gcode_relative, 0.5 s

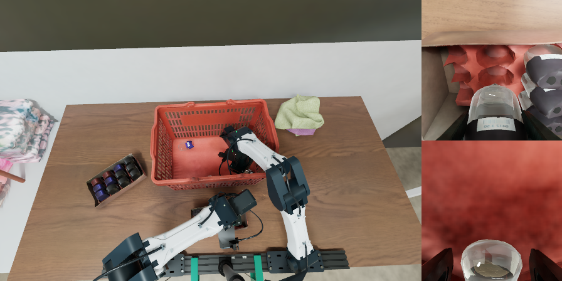R 354 -102 25, -16 -21 -96, 81 -58 -1, 59. L 150 -3 100, 8 -10 -99, -10 99 -11, 40. Camera 46 59 916, 46 -2 -89, -3 -100 0

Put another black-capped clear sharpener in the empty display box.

T1 G91 G1 X-0.2 Y0.7 Z0.7 A0.0 B0.1 C0.1 S59.3
T2 G91 G1 X0.9 Y-1.8 Z-25.1 A3.1 B1.8 C0.4 S34.5
